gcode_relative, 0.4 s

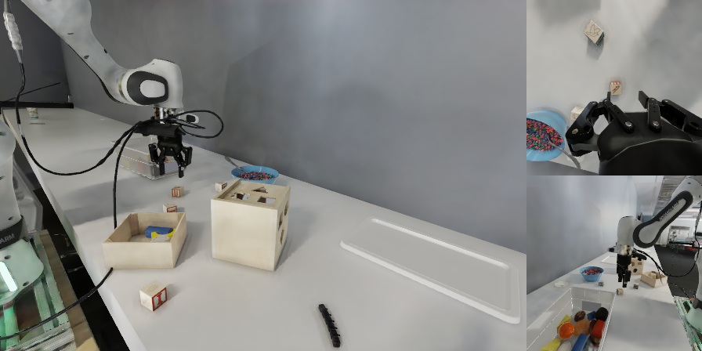R 432 35 77, -2 2 -100, -55 83 2, 64. Camera 59 -748 357, 68 66 -32, 70 -71 4

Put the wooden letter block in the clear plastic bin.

G91 G1 X-0.7 Y-5.7 Z-5.7 A0.3 B0.2 C0.2 S63.7
